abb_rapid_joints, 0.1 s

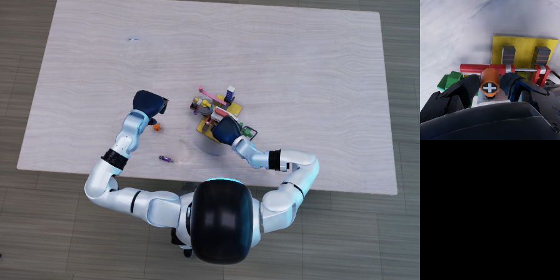R joints -64 -46 89 -24 -53 39 8, 273 -27 95, 23 -13 -96, 43 90 -1, 22, tips -16 75 127, -16 105 125, -51 51 54. L joints -27 81 -15 -18 14 12 -25, 298 211 191, -2 1 -100, 87 -50 -3, 26, tips 2 65 127, 3 99 132, 43 43 56. Camera 31 27 996, 23 1 -97, 3 -100 0
T_ROB_R: MoveAbsJ [-64.1,-46.4,88.7,-23.6,-53.4,39.3,8.5], vmax, fine, tool0;
T_ROB_R: g_MoveTo 22.3;
T_ROB_R: Set_thumb [-16.4,75.2,126.8];
T_ROB_R: Set_index [-15.8,105.5,125.1];
T_ROB_R: Set_middle [-51.3,50.9,53.5];
T_ROB_L: MoveAbsJ [-27.2,80.8,-14.7,-17.7,14.5,11.6,-24.6], vmax, fine, tool0;
T_ROB_L: g_MoveTo 26.2;
T_ROB_L: Set_thumb [2.4,64.9,126.5];
T_ROB_L: Set_index [3.3,98.5,131.5];
T_ROB_L: Set_middle [42.7,42.5,56.5];

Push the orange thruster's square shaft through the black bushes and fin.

T_ROB_R: MoveAbsJ [-64.5,-47.0,88.0,-22.7,-52.3,38.5,7.9], vmax, fine, tool0;
T_ROB_R: g_MoveTo 0.0;
T_ROB_R: Set_index [-15.8,105.6,125.2];
T_ROB_R: Set_middle [-51.3,50.9,53.4];
T_ROB_L: g_MoveTo 32.4;
T_ROB_L: Set_index [3.1,97.6,131.3];
T_ROB_L: Set_middle [42.7,42.5,56.3];
